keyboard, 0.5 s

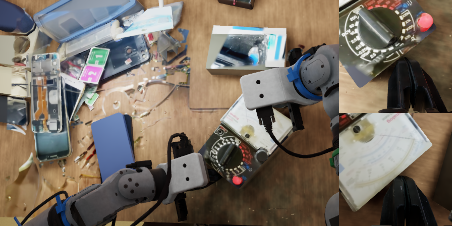R -62 685 142, -54 84 -6, -18 -4 98, 0. L -164 697 23, 67 73 13, 23 -4 -97, 0. Camera 712, -33 93 18, 94 33 0

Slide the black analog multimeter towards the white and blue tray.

R> d4 r23 w20 i3 l1 L> a3 r19 s22 k5 e6 l5
